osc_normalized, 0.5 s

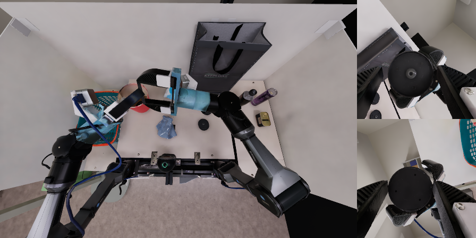R 275 79 418, 16 99 2, -32 8 -94, 74. L 270 97 419, 66 -74 12, -52 -34 79, 87. Camera 110 -25 690, 28 0 -96, 1 -100 0

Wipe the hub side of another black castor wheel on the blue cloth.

[-0.004, 0.002, 0.001, -0.003, 0.002, 0.005, -0.17, 0.012, -0.004, -0.007, -0.009, 0.009, -0.003, -0.16]
